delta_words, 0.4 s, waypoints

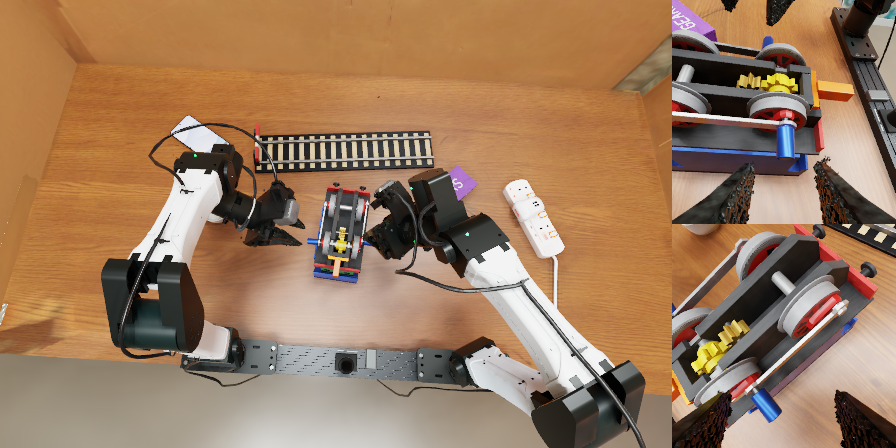R 91 721 224, -53 81 27, 73 26 64, 55. L -74 724 215, 79 57 -22, -14 -17 -97, 32. Camera 901, 1 95 31, 100 -1 0

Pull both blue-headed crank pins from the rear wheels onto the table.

R right 22 up 2 near 16 tipaway 12 ccw 29 tipleft 13 open 1 L right 0 tipaway 0 close 1
